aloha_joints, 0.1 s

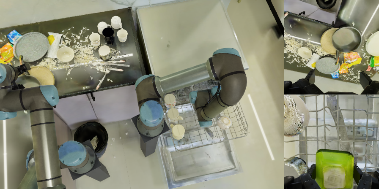R joints -20 -27 126 -190 -90 -94, -14 -648 -279, 0 0 -100, 27 96 0, 71. L joints 72 -126 112 -104 -82 -15, 379 266 428, 48 0 -88, 0 100 0, 88. Camera -331 16 1489, 32 -17 -93, -47 -89 0
[1.260, -2.202, 1.959, -1.822, -1.434, -0.262, 1.00, -0.349, -0.477, 2.199, -3.309, -1.571, -1.632, 0.81]

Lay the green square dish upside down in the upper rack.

[1.260, -2.202, 1.959, -1.822, -1.434, -0.262, 1.00, -0.349, -0.463, 2.191, -3.314, -1.571, -1.632, 0.35]
